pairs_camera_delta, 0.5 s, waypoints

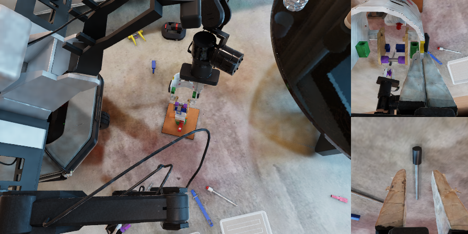R -148 324 873, -2 35 94, -80 -57 20, 27. L 70 -87 743, -3 48 87, 97 22 -9, 4. Camera 987, 0 -33 -94

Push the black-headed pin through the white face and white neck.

R: position x=-1 y=+1 z=+1 rotation rx=-0.3 ry=-0.2 rz=-0.1 | L: position x=-1 y=+1 z=+5 rotation rx=+0.0 ry=-0.1 rz=+0.0 grip=-4
